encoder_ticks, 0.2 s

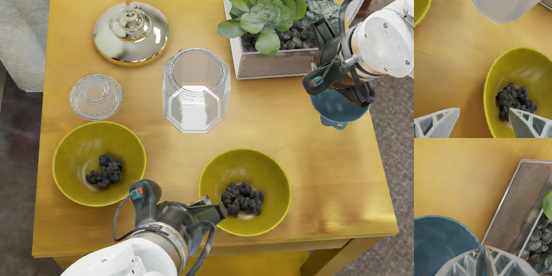R joints -35 -77 28 -54 -45 3 59, 613 -73 128, 40 10 -91, 78 49 39, 5. L joints 112 -87 -96 -112 -46 55 16, 391 149 92, 58 -28 -77, 20 -86 47, 41. Camera 144 178 835, 44 -7 -89, -4 -100 6
1651,1174,2368,1434,1537,2083,2716,5,3319,1061,961,777,1523,2671,2227,41

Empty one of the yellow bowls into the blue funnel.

1647,1188,2411,1395,1578,2132,2745,0,3322,1068,968,775,1520,2664,2231,40
